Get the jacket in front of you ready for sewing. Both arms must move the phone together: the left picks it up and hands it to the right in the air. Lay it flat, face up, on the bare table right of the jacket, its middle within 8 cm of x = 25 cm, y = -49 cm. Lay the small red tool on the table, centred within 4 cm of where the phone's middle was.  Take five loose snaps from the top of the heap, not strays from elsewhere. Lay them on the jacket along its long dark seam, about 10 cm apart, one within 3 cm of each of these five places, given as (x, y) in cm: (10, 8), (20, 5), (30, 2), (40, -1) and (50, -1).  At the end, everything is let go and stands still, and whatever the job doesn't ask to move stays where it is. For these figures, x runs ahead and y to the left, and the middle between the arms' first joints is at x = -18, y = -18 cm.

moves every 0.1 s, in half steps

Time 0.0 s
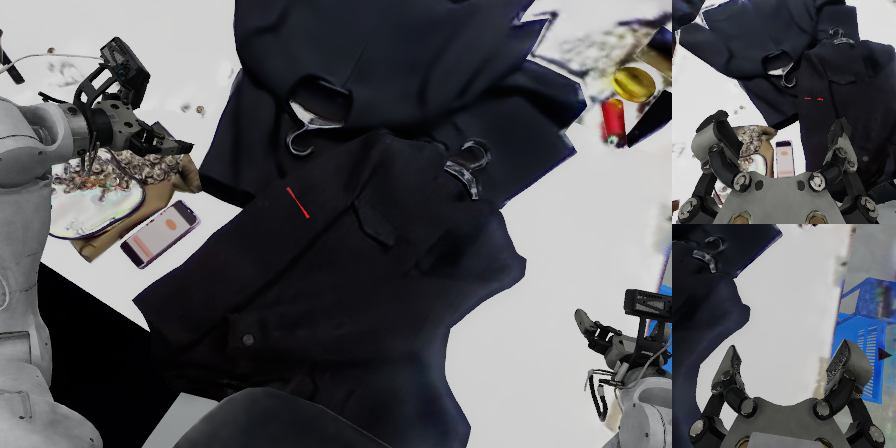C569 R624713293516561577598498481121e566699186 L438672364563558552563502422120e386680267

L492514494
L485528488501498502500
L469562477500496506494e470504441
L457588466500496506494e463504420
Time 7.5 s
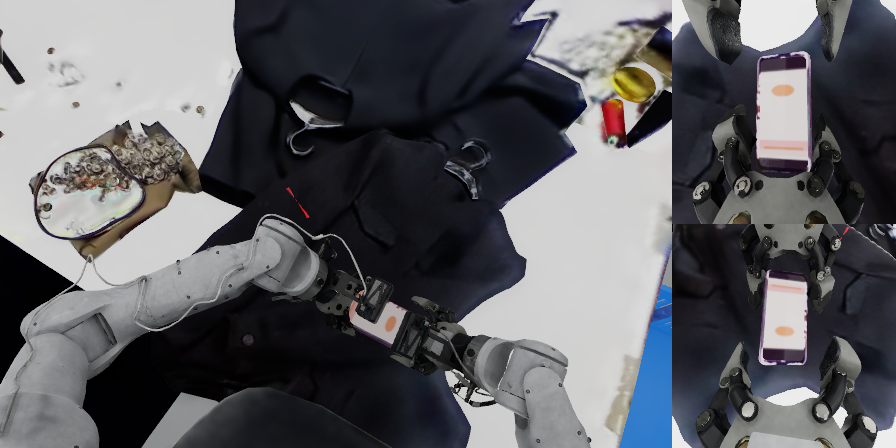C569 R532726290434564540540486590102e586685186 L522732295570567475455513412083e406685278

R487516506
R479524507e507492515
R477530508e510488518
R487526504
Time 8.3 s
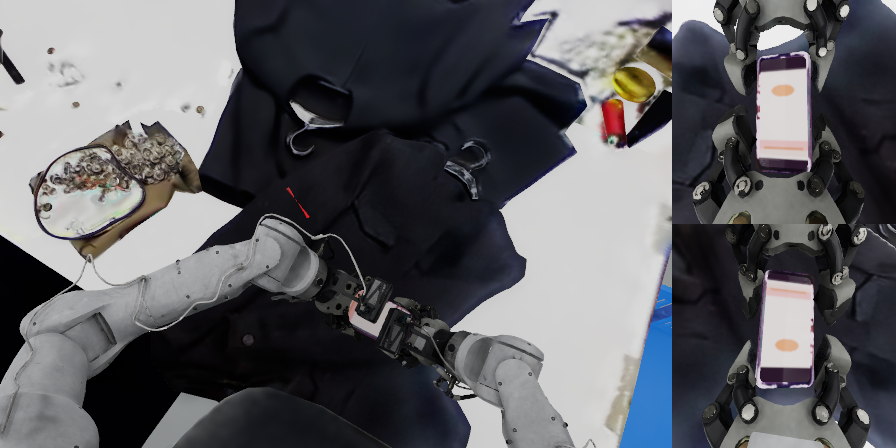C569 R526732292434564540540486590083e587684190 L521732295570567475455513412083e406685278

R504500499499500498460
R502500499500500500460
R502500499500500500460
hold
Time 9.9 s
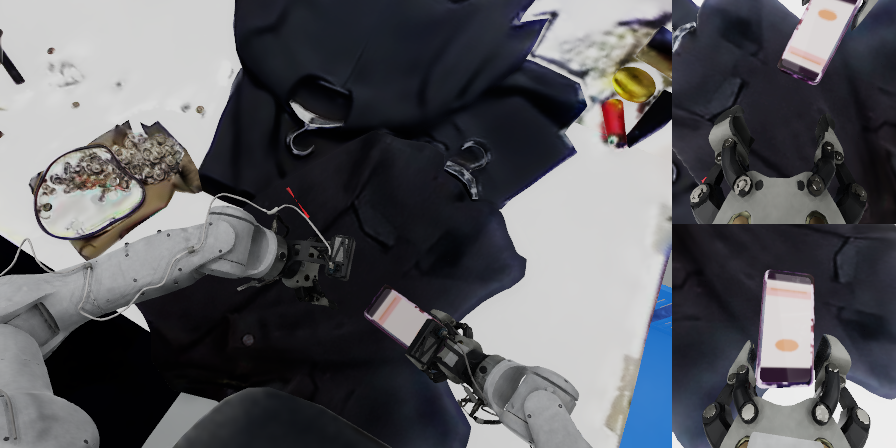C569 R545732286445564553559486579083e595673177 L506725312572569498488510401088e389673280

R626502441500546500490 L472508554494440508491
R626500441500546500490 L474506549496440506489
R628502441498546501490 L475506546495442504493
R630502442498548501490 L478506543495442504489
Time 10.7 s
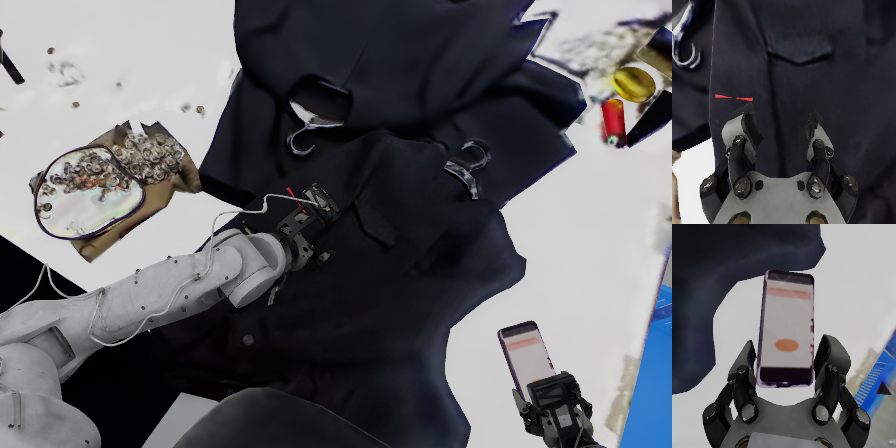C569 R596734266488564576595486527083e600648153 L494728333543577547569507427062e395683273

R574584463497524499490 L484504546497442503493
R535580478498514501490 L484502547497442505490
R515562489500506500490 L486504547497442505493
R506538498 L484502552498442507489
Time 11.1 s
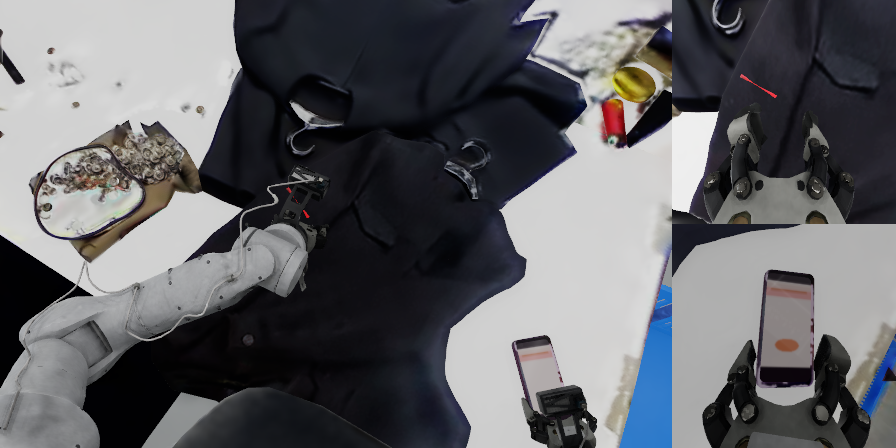C569 R603748262494564576597486520083e599654154 L489729342516580557593508463050e408687276

R505526496e492522501 L482502554498442507492
R503512497502502499517e495512497 L482502559500442506488e587510515
R505506496502504499517 L480506561500442506492e609532479
R505504496499502498515 L479522551497446503489
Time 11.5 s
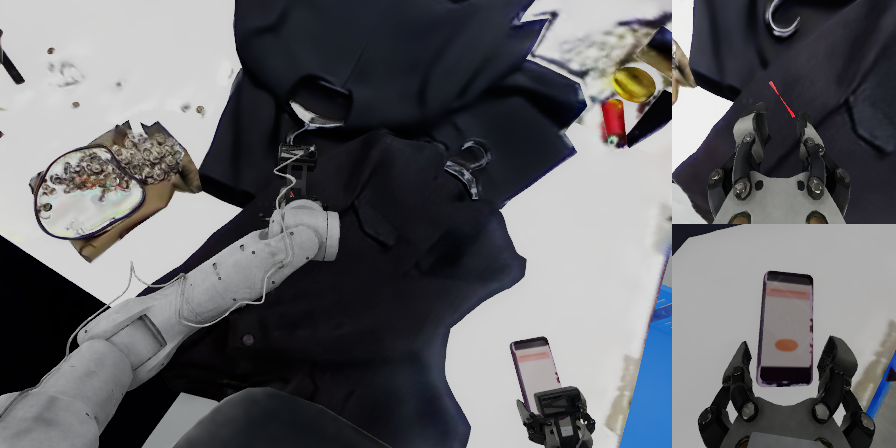C569 R603750262494564577597486519097e598657154 L484730354487580558599513504036e426691275

R503502497 L491520524494470502493e609526441
R503502497 L498524520496474499500
R503502497 L494514532503478501500
R503502495 L499514530504486501500
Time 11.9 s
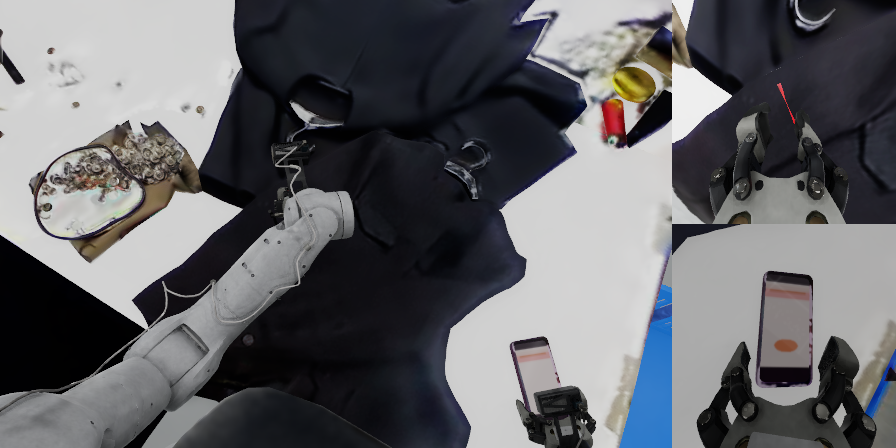C569 R603750262495564577597486519099e598657154 L481737357477583550597514521031e442693269

R501502496 L503502520506494500500e529496492
R501502497 L503490516507498502500e524500490
L508488510
L504486513506502500500
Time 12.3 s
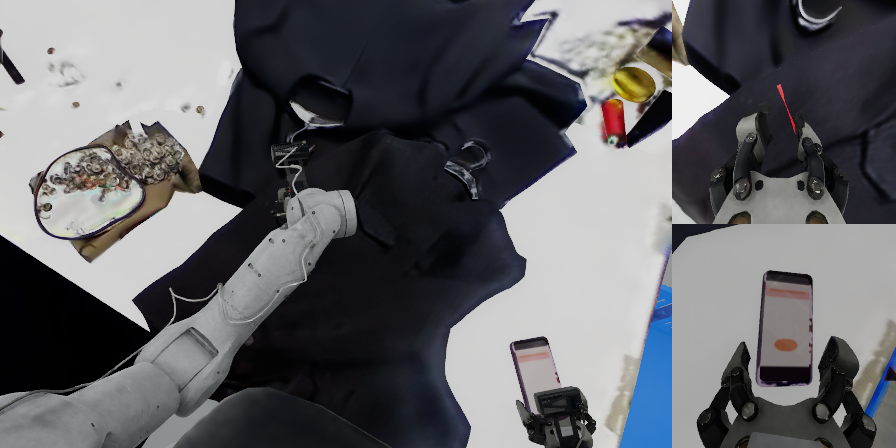C569 R603750262495564577597485519099e598657154 L481739357476583550596515523031e445693267

L505484515506502500500
L503484516506500500500
L504486511
L503492508
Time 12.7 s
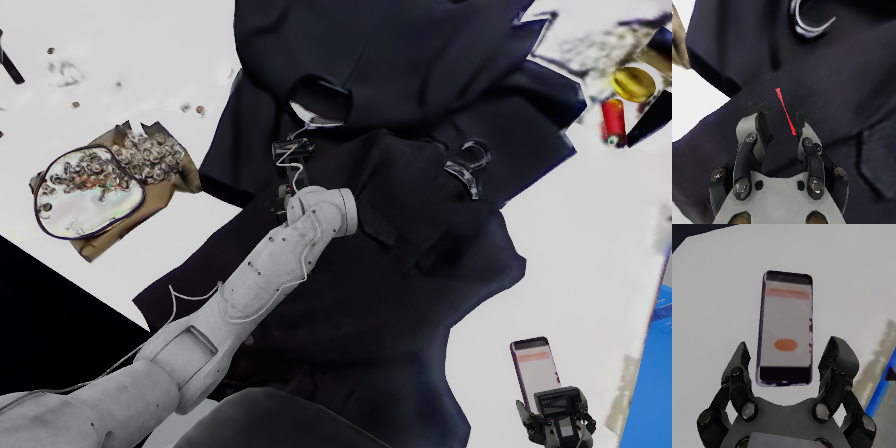C569 R603750262495564577597485519099e598657154 L482737359476582551596514523031e445692268

L501496504
hold
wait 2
R501484497 L499520503
R501464497 L499540503
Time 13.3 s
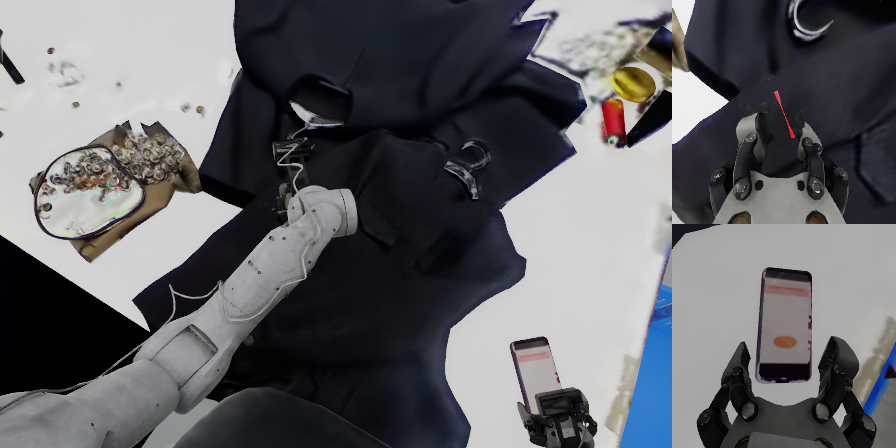C569 R604749261495565576597486519099e599654153 L482739360476582553596514523031e446692268

R509420491 L496548499e525504473
R517386482 L498546494e534504468
R531394466 L501530491497500499469
R532416456 L500514494498500501469
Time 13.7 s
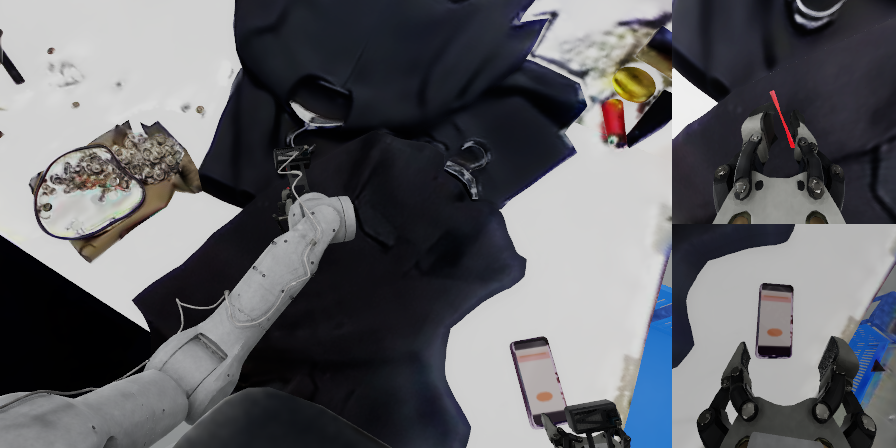C569 R609731255495565576597486518099e600637150 L481745360476581553596514522013e450693264

R525448462 L501504497500500500482
R513466477 L501504496498500501493e523498482
R500482494 L501504496497500499493e523498482
R497490503 L504506492497498497493
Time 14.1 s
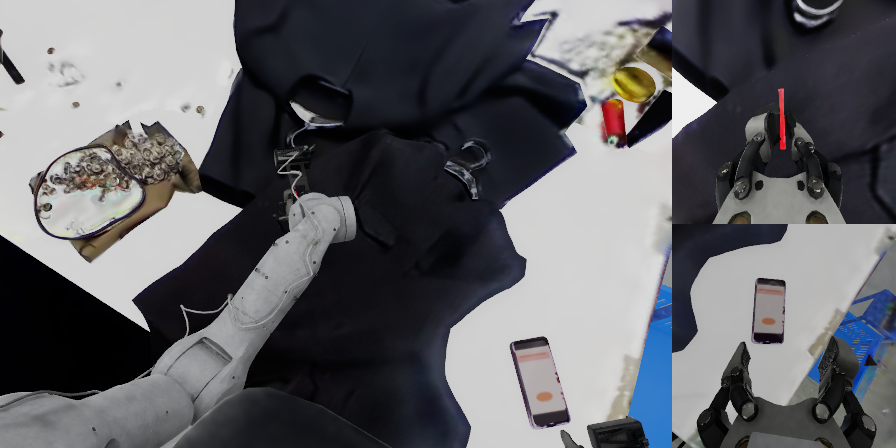C569 R612726250496565576597485518099e599627149 L482746360476582552596514523008e452693262

R494492506
R494492506
R494492508
R492492509
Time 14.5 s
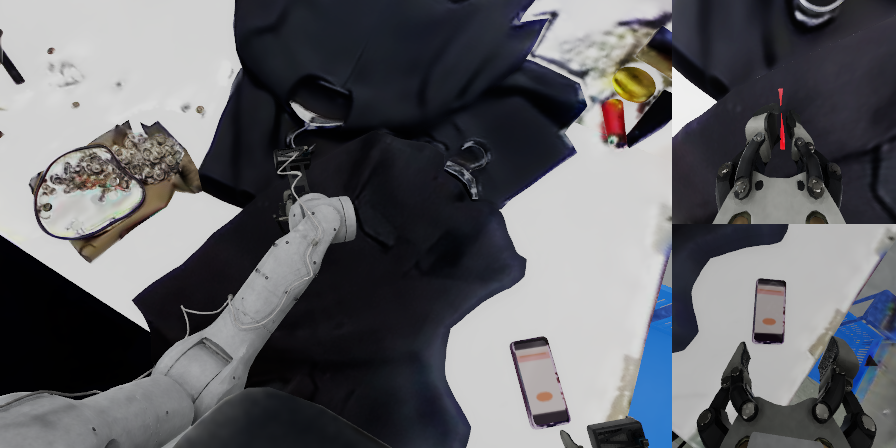C569 R612726250495565576597485519099e599627149 L482746359476582552596514523008e452693262

R494494506
R497496505
hold
hold
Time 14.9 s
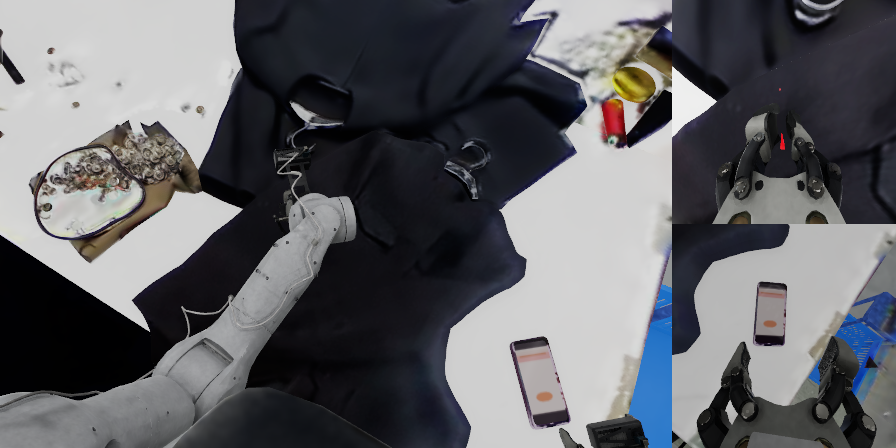C569 R611725250495564576597485519099e599627149 L482746359476582552596514523008e452693262

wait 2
L498484501
L494466500
L460446494502506499493
L426438487502512499493e459528459
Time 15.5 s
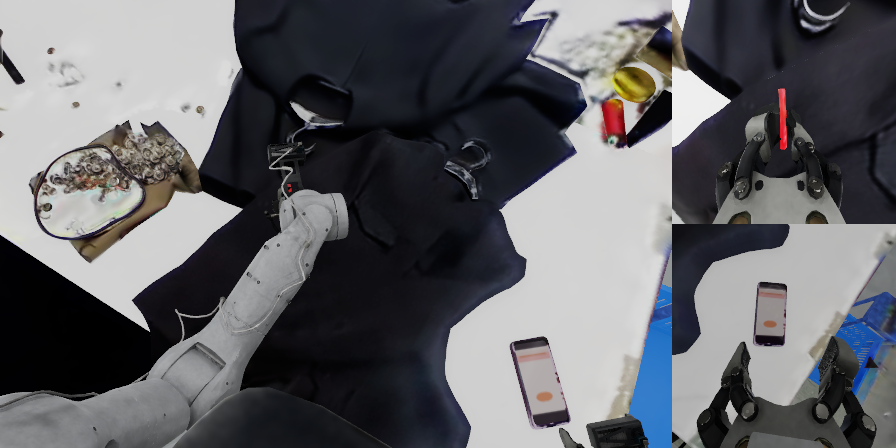C569 R611725250495564576597485519099e599627149 L477739358478582552597514519008e448695259

L389462478503514501493e440534440
L375486472502514499493
L363498468500514500493
L361496468503514501493
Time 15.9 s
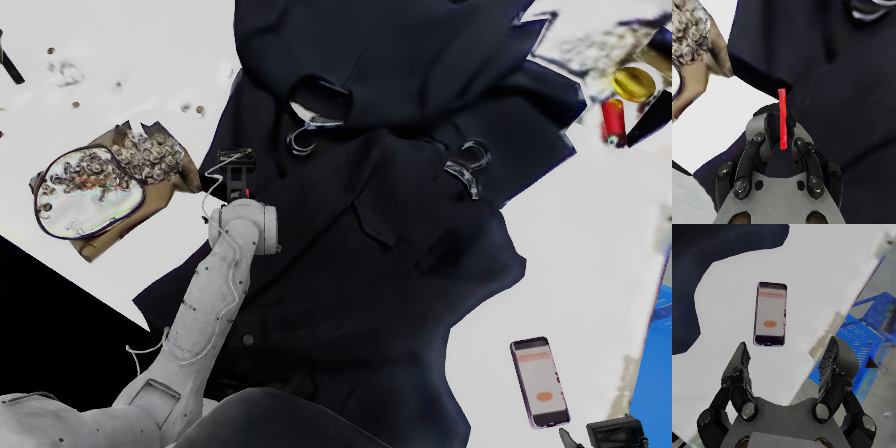C569 R611725250495564576597485519099e599627149 L453736352485582555599513507008e433700248

L361496468503516501493e417510435
L361496468501516502493e420502436
L359496469503514501493
L357498470503514503493
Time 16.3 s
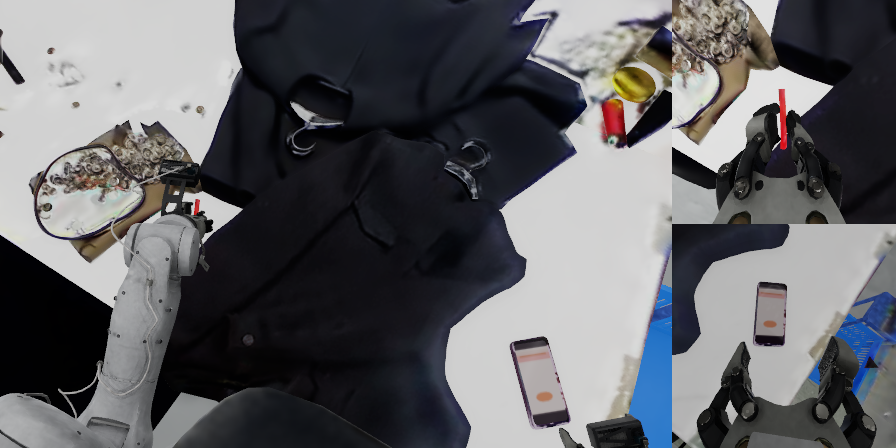C569 R611725250495564576597485519099e599627149 L427736346493582557599513494008e417701236

L375526472501512504493
L393550477501510504493
L435566482499506503493
L465566489
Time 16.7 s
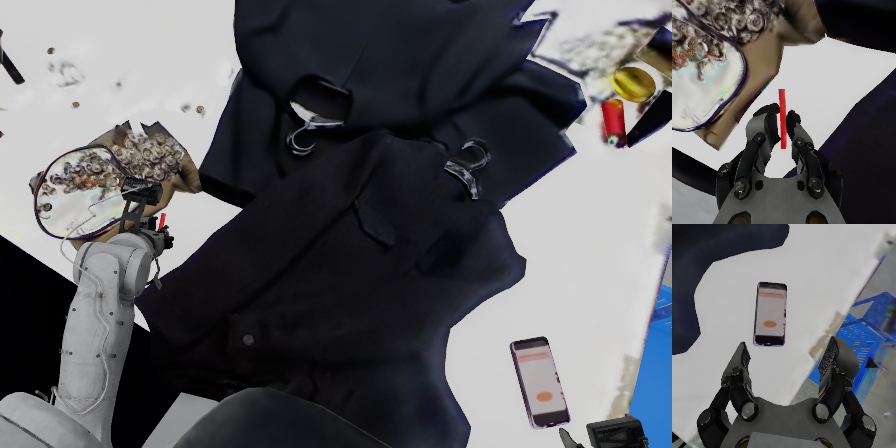C569 R611725250495564576597485519099e599627149 L410745342495581558598514488008e407698227

L492544496
L499528498
L503512501500502500520
L503504501500502500520
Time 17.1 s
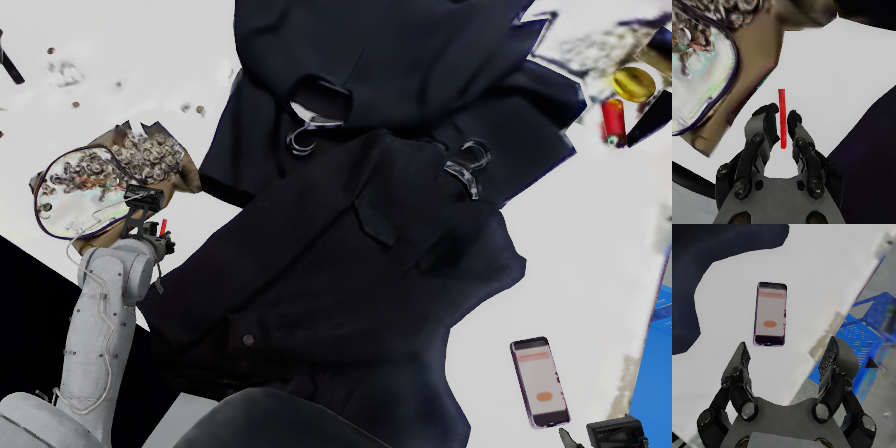C569 R611725250495564576597485519099e599627149 L409751342495582557598514487018e407698227

L503498503500500500515
hold
hold
hold
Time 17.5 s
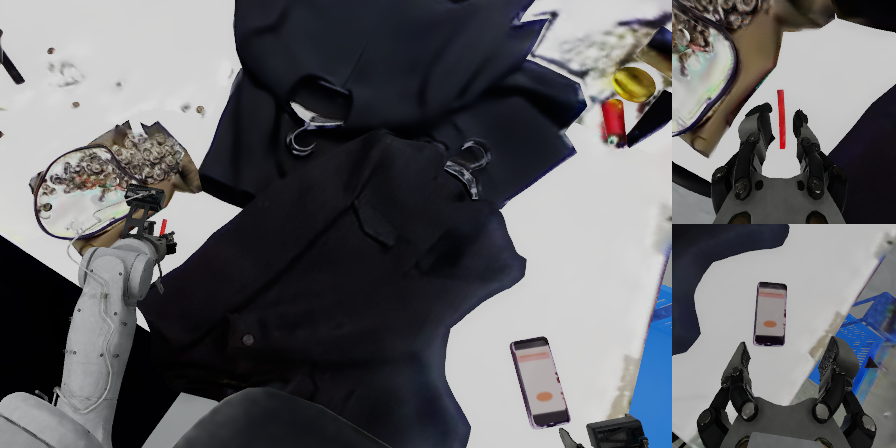C569 R611725250495564576597485519099e599627149 L410751342496582557598514487027e407698227

hold
L500482500
L500464500
L491428518499494498500
L481406532497486497500
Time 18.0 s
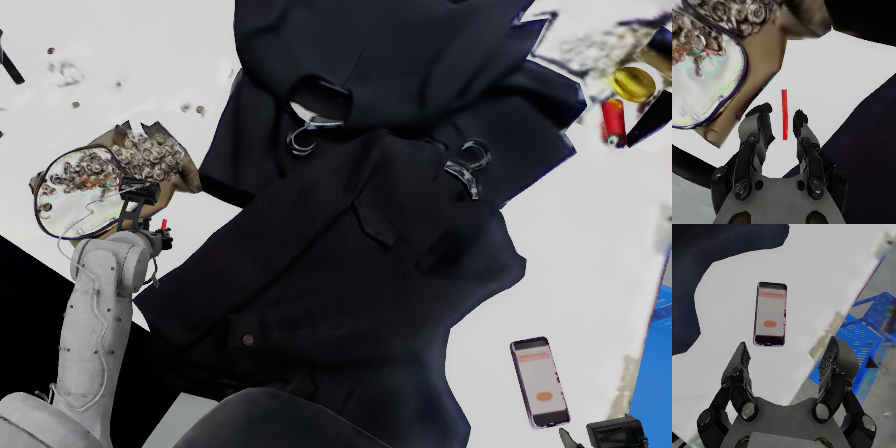C569 R611725250495564576597485519099e599627149 L408742343494584555599513490027e407698232

L461418574496470493500
L447446602492458488500
L436472618489452485500
L435486623489448485500e504458659
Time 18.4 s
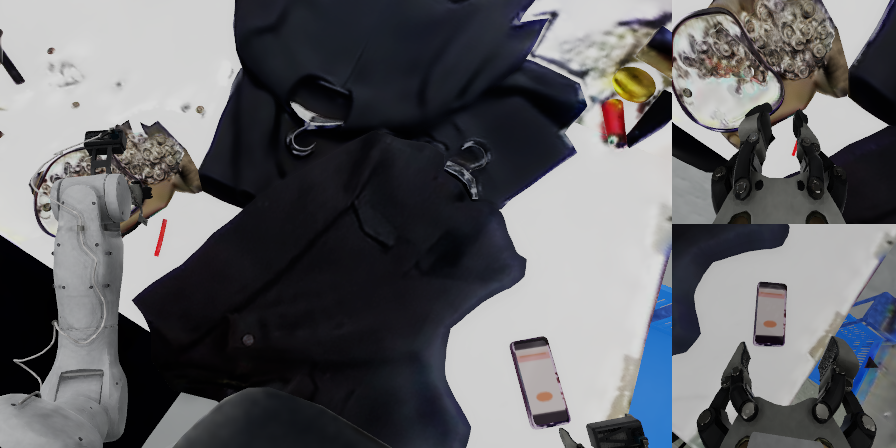C569 R611725250495564576597485519099e599627149 L397734362486588545598506520027e409696257

L435496623487448485500e503436659
L438502618485450486500
L453524594489460487500
L468544570492472490500
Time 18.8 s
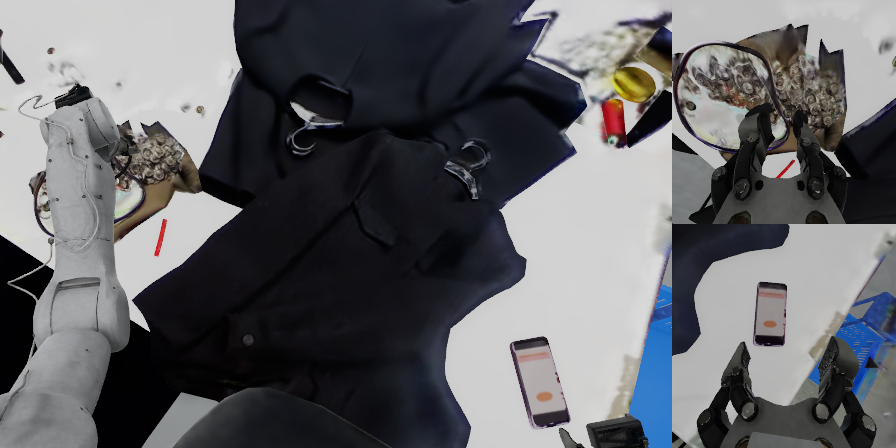C569 R611725250495564576597485519099e599627149 L385737383481593532587501549027e411682284

L485548532494484494500
L497534511497494497500
L501518504
L503506501
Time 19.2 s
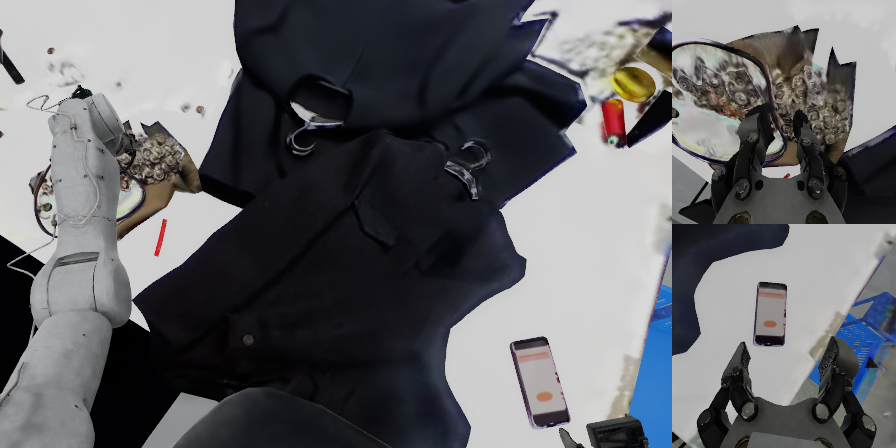C569 R611725250495564576597485519099e599627149 L384743385481594529585500553027e412676291

hold
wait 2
L501512502
L501526502
L502532499
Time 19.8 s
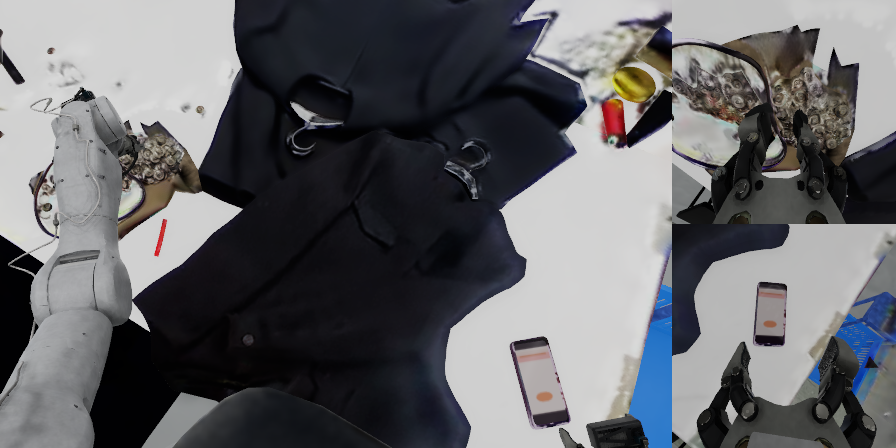C569 R611725250495564576597485519099e599627149 L384746386481593530585500553027e413675291

L502528499
L502514499499500498473
L499504498499500498473
L499502498500500500484
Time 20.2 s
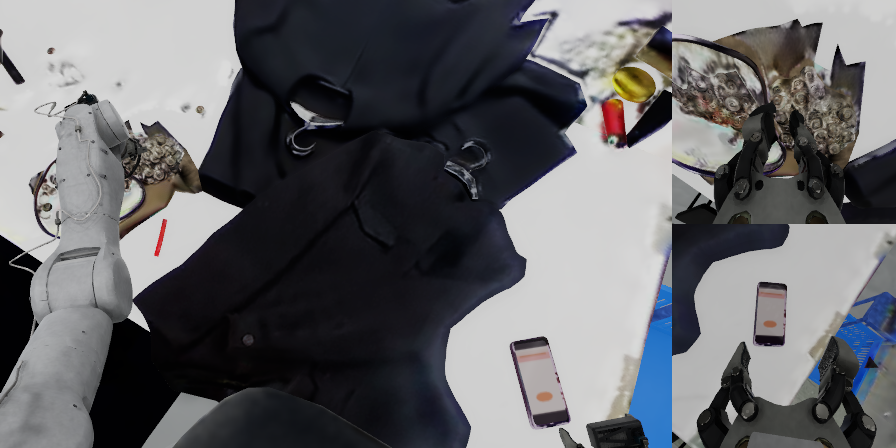C569 R611725250495564576597485519099e599627149 L384748386481594530585500553017e413674292

L499502498500500500484
L499502498500500500484
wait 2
L502482499
L504460499
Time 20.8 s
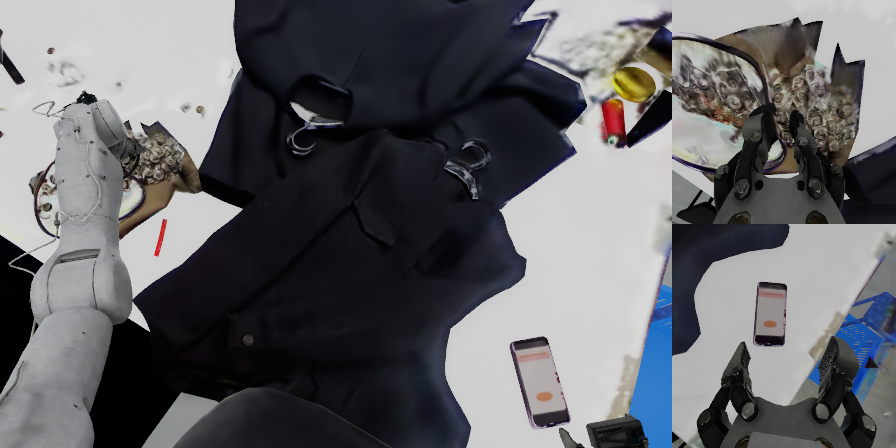C569 R611725250495564576597485519099e599627149 L384746385482594529585500553017e413676290

L517426482500510500490
L532406462501518502490
L558432432503534503490
L581466408503546503490
